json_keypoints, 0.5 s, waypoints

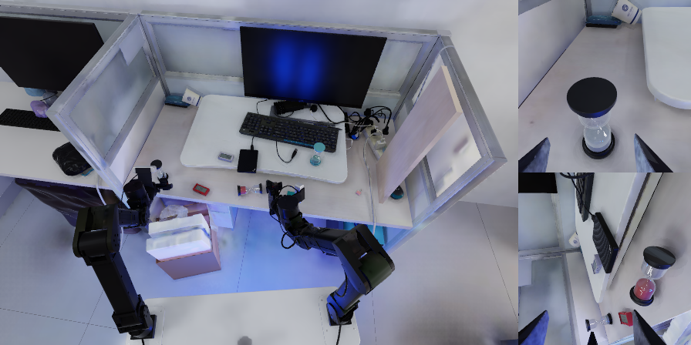R 403 -112 143, 90 31 -32, -30 -11 -95, 64. L 526 338 91, 95 0 -32, 0 -100 0, 64. Camera -103 -49 989, 57 -3 -82, -6 -100 0
{"right": {"points": [295.1, -148.7, 181.3, 415.2, -107.4, 182.2, 389.8, -116.4, 103.1]}, "left": {"points": [411.9, 337.2, 129.6, 525.6, 295.4, 91.0, 525.4, 379.8, 91.3]}}

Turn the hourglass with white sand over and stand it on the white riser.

{"right": {"points": [295.2, -149.0, 181.4, 415.3, -107.7, 182.2, 390.0, -116.7, 103.2]}, "left": {"points": [457.1, 338.1, 112.3, 570.7, 296.8, 73.1, 570.5, 380.3, 73.3]}}
